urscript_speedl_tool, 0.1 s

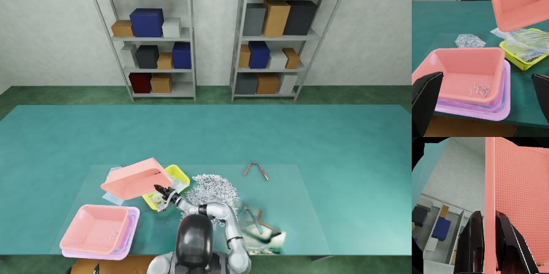R -245 830 405, -85 -4 53, -18 -92 -35, 9. L -421 763 66, -12 27 96, 99 6 10, 82. Camera 1082, 0 75 66, 100 0 0

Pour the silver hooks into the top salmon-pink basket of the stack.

speedl(in_tool([-0.215, -0.135, -0.107, 0.28, -0.52, 1.08]), a=5) # right
rq_move(255) # right
speedl(in_tool([0.000, 0.000, 0.000, 0.00, 0.00, 0.00]), a=5) # left
rq_move(0) # left
